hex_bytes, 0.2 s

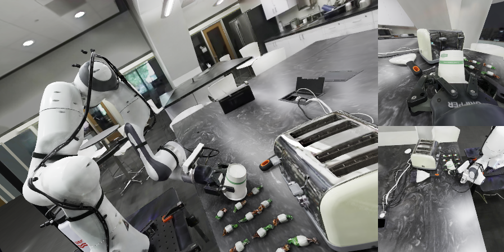R -47 446 538, 81 20 -55, -56 0 -83, 75. Camera 512, -17 31 93, 88 47 0

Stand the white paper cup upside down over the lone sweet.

7E17FF7CE80080080026D
